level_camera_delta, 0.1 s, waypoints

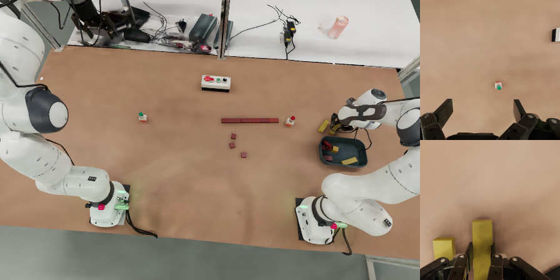R 766 1162 574, -1 100 0, 77 1 -64, 28. L -445 695 761, 8 100 -1, 99 -8 -11, 88. Camera 1178, 1 92 39, 100 -2 0

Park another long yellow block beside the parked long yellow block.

R500497498499499499472
